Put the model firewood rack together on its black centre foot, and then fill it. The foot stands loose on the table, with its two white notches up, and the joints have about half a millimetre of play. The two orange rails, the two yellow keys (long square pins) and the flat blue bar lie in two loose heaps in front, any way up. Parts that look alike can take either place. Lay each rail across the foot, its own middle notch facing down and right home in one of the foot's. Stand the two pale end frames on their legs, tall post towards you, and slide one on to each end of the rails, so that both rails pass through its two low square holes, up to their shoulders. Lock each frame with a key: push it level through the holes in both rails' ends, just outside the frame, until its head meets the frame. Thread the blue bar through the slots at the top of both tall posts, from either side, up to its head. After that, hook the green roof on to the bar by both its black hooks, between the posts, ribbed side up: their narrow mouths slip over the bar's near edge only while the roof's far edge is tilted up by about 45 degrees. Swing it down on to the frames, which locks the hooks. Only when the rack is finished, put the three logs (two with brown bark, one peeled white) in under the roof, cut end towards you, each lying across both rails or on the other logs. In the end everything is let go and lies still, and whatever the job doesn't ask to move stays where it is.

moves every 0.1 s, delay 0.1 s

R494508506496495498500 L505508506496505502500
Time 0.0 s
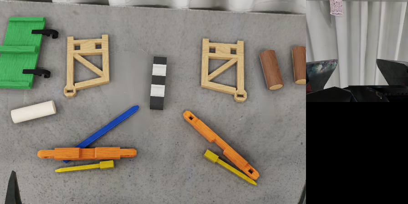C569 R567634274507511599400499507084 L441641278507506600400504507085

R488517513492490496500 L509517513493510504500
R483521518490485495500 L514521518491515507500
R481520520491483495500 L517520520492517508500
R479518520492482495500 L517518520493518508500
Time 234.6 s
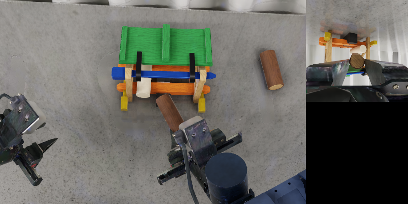C569 R515682308462548579409499458032 L450684302557569545438500578036

R507502501
R504501501
R502501500
hold
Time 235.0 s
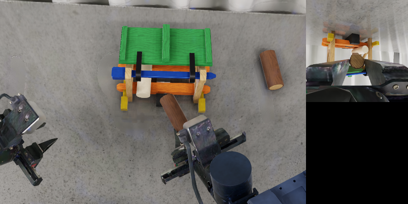C569 R517682308463548579409499458032 L450684302557569545438500578036

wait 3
R497507502500503500490
R494513505499506500490
R492515510500510500490
R491513514502512501490
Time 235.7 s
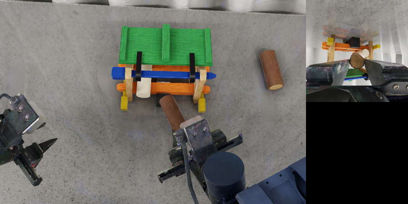C569 R515686309466549580408499461032 L450684302557569545438500578036

R493509518504514501490
R495505522505514502490
R495502525506514502490
R496503524505514502490
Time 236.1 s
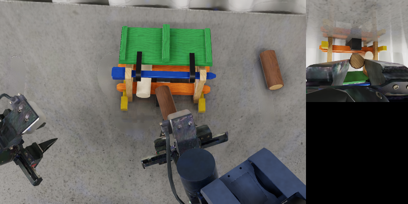C569 R511690316478545587403500475032 L450684302557569545438500578036

R495503524505514502490
R496505521504513501490
R499504513503510500490
R500504510502508500490
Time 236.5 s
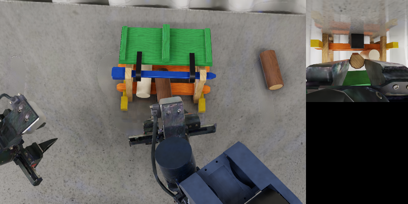C569 R509691324490538592401499490032 L450684302557569545438500578036

R499504511502508501490
R499503510502507501490
R500503506501505500490
R500503505501505500490
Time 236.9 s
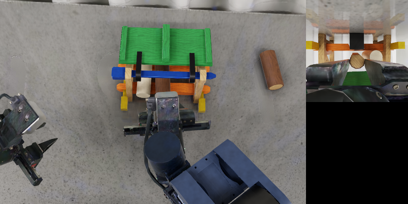C569 R508691328497535594400499497032 L450684302557569545438500578036

R499503506501505500490
R500504506501505501490
R501503504501504501490
R501505503500503500490
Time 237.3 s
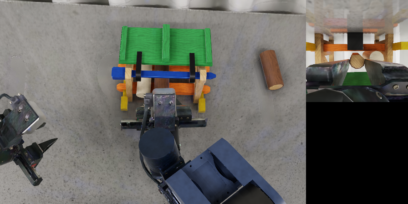C569 R507692330501534594400498501032 L450684302557569545438500578036

R500505503500503500490
R500504501
R501503499
R501502499
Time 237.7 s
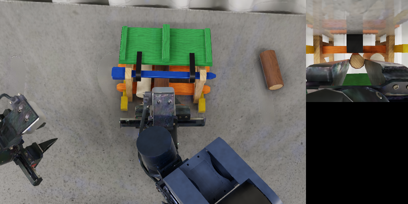C569 R507693331502533594400498503032 L450684302557569545438500578036

R501502499
R501502499
hold
hold
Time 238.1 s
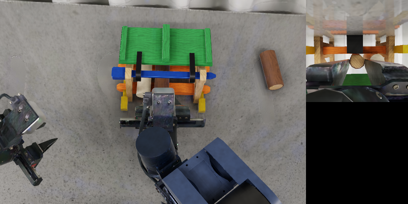C569 R507693331503533594400498504032 L450684302557569545438500578036

hold
R501500500500500500514
R501501500500500500506
hold
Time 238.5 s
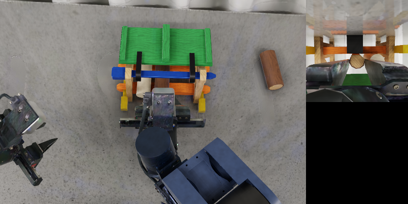C569 R507693331503533594400498504036 L450684302557569545438500578036

hold
hold
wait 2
R501498492499498500500
R501497483499497499500
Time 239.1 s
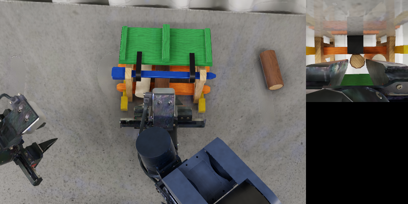C569 R508694330503534594400498504038 L450684302557569545438500578036

R501493481498493500500
R501491484497490500500
R501492488497490500500
R502493491498492500500
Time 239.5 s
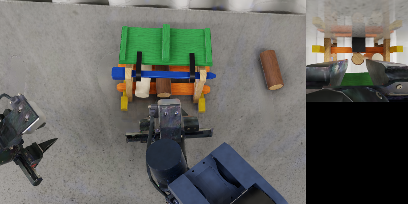C569 R510693324496538593400499496038 L450684302557569545438500578036

R500495491498493499500
R500494493498493499500
R500495494498494500500
R500495494499494500500
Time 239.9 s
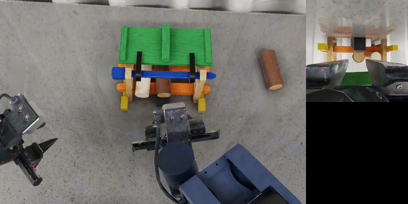C569 R511692321490541591401499489038 L450684302557569545438500578036

R500496493499494499500
R499495495499495500500
R499495499
R498497500
